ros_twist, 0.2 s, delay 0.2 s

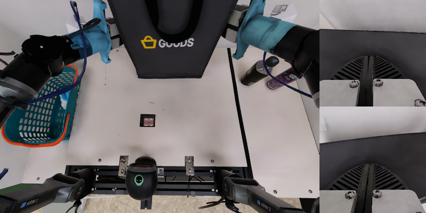R 488 -196 297, 81 44 -39, -33 -21 -92, 0. L 489 84 260, 74 -55 -39, 30 -26 92, 0. Camera 140 -26 583, 28 1 -96, 1 -100 -1

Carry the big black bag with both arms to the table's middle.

right_twist: {linear: {x: -0.068, y: 0.150, z: -0.006}, angular: {x: -0.02, y: 0.01, z: 0.07}}
right_gripper: {position: 0.000}
left_twist: {linear: {x: -0.057, y: 0.123, z: -0.004}, angular: {x: 0.02, y: 0.04, z: -0.03}}
left_gripper: {position: 0.000}
